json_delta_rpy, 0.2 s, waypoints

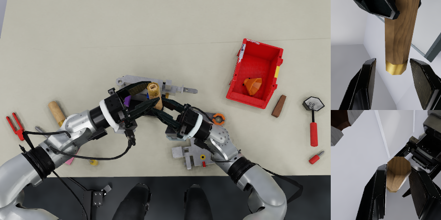R 318 26 182, 34 88 32, -93 28 22, 24. L 328 40 241, 52 -85 11, 84 48 -25, 40. Camera 137 -6 823, 26 2 -97, 8 -100 0

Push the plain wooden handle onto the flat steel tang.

{"right": {"position": {"x": 0.0, "y": -0.4, "z": 0.8}, "rotation": {"roll": -0.5, "pitch": 0.7, "yaw": 0.1}, "grip": 0.11}, "left": {"position": {"x": -2.0, "y": -0.2, "z": -10.0}, "rotation": {"roll": 14.7, "pitch": 11.0, "yaw": -3.9}}}
